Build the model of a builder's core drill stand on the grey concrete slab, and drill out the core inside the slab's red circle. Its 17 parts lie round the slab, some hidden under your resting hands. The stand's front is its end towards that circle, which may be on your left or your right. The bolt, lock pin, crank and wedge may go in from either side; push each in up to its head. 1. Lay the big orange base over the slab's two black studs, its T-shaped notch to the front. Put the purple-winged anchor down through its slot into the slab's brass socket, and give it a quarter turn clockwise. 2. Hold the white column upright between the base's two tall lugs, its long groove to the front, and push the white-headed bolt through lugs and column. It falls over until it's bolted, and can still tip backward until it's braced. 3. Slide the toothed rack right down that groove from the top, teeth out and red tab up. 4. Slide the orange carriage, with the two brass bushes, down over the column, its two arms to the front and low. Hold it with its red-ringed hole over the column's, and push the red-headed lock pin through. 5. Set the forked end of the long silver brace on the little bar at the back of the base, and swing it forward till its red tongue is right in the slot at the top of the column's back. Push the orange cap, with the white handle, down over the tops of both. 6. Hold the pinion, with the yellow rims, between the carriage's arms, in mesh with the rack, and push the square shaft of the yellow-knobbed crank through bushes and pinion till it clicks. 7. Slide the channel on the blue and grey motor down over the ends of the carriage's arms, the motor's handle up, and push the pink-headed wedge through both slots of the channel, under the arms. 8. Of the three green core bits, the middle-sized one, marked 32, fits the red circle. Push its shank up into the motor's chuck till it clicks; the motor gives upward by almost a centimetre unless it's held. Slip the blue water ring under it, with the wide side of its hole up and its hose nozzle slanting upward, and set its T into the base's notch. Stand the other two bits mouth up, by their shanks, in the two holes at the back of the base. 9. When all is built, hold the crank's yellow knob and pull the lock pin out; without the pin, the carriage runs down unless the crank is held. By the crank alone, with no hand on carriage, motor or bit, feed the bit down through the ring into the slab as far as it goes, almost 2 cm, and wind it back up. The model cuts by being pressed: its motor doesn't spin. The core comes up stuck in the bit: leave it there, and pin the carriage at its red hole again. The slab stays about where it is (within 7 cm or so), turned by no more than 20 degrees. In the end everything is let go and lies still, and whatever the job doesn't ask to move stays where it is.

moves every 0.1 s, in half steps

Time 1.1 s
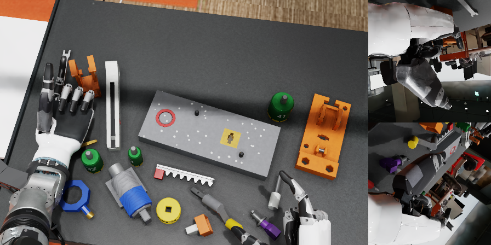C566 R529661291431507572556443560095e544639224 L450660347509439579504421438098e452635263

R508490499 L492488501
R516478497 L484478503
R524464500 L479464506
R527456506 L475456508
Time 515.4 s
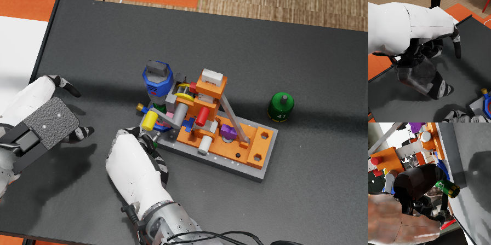C566 R485677318522568570410486542023e534630256 L462658326555581522539499408058e422620259

R498494502
hold
hold
hold
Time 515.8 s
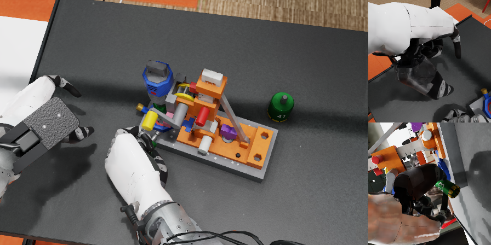C566 R485677318522567571410486541023e535630256 L462658326555581522539499408058e422620259

hold
R503488479500502502490
R503476457501502504490
R506474450506500521490
R524484460508502533490
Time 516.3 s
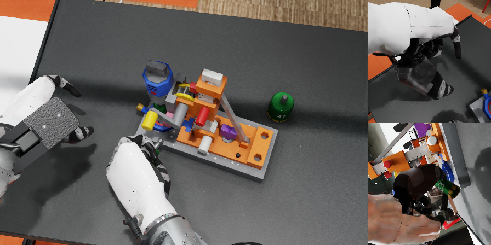C566 R487674313519568571412480542023e539630254 L462658326555581522539499408058e422620259

R529484477509504543490
R536480494509508545490e531508466
R537480506508514547490e521508468
R537486504506514548490
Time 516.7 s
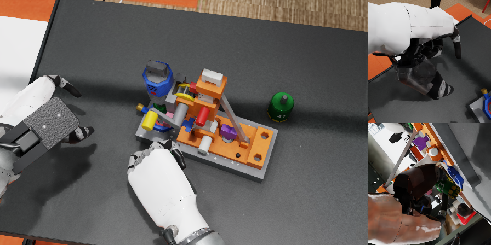C566 R493671311504566575422455544023e545632247 L462658326555581522539499408058e422620259

R543492501504518546490
R545488505505520544490
R548488506503522542490
R545490505503520542490
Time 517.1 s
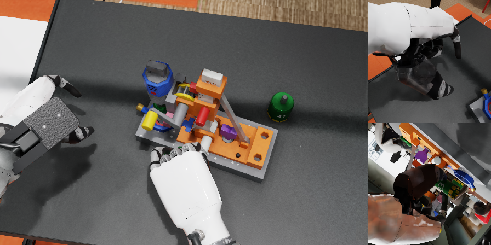C566 R499669312495564576442436550023e546635240 L462658326555581522539499408058e422620259

R545492503501522542490
R542492499501522544490
R542494499501522544490
R538492498501520544490
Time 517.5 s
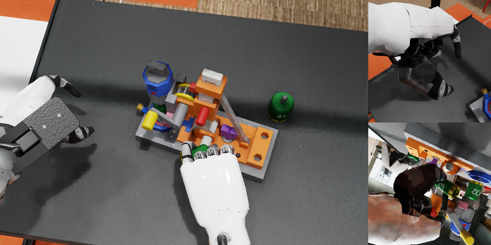C566 R508667312491561579466424555023e546636235 L462658326555581522539499408058e422620259

R536492498501520542490
R534492498499520543490
R536492498499520545490
R534492498500520547490
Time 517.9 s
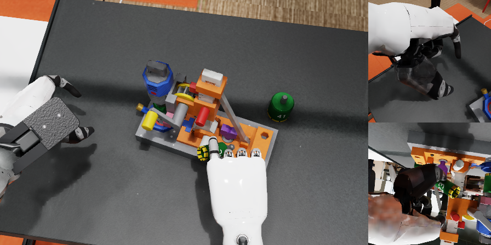C566 R515665313487558581493418557023e545638231 L462658326555581522539499408058e422620259

R532492499500520547490
R533492501497520545490
R531492503497518545490
R531492503497518545490
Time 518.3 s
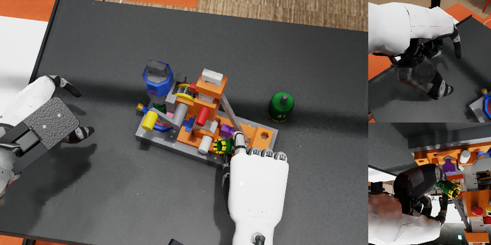C566 R521663314483554582521420557023e544639228 L462658326555581522539499408058e422620259

R529492503498518547490
R529492505498518547490
R530494507500516547490
R528494510500516547490
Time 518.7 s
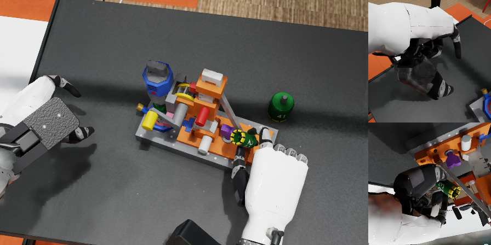C566 R526662316479550584547429553023e542639227 L462658326555581522539499408058e422620259

R526496512498516547490
R527500514498516547490
R525502514498516547490
R523502516498516547490
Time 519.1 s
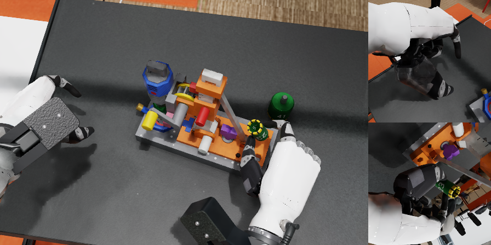C566 R532661319477545586569445547023e540640227 L462658326555581522539499408058e422620259

R524504520498514547490
R522506523498514547490
R519514519499512543490
R515518516500510535490
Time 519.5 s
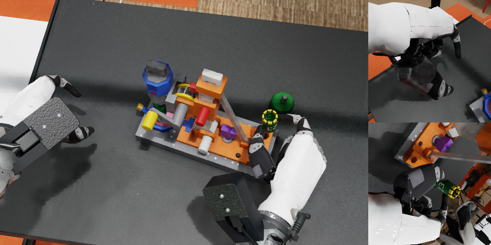C566 R536663323475540588585465540023e538641230 L462658326555581522539499408058e422620259

R508518511501506528490
R501512508501502518490
R496512503502500510490
R492514501
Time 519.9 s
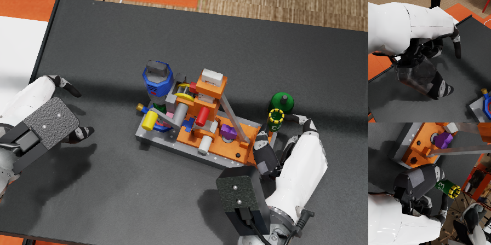C566 R538666324474538589589472537023e536641232 L462658326555581522539499408058e422620259

R490516500
R492514499503498504490
R492512499
R490506500
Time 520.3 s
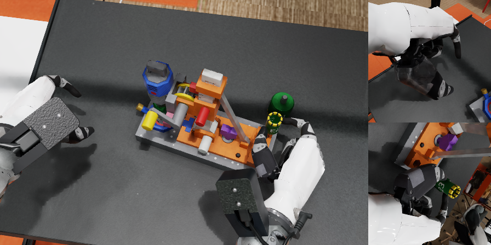C566 R538669324474538589589473537023e536641232 L462658326555581522539499408058e422620259

R490502500
R490498500
R490498500
R490496500
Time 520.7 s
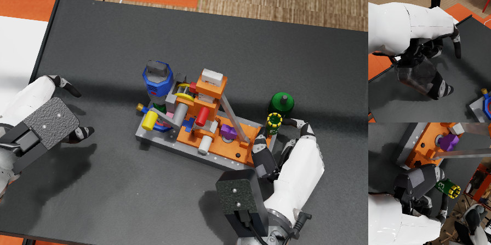C566 R538669324474537589589473537023e535641233 L462658326555581522539499408058e422620259

R490496500
R490496500
R492498499
R496500499
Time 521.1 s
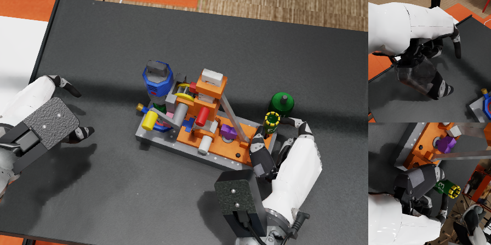C566 R537668325473536589589474538023e535641232 L462658326555581522539499408058e422620259

hold
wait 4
R500504498498500502490
R499506496496498503490
R500508498
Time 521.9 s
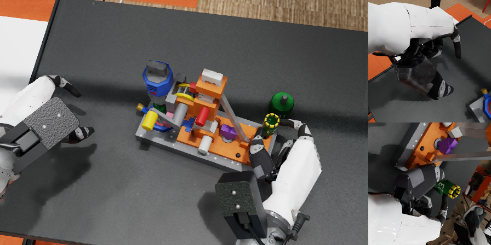C566 R537669324472537589589475538023e536641232 L462658326555581522539499408058e422620259

R498506500
R498508500
R498508502
R496506503
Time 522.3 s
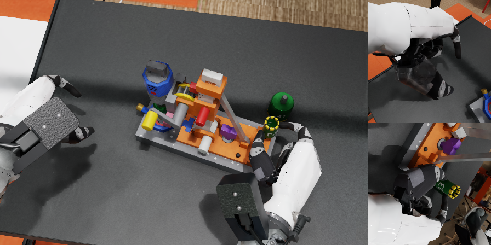C566 R537671324472537588589475539023e536641232 L462658326555581522539499408059e422620259

R496506503
R496508503
R498508502
R500506502
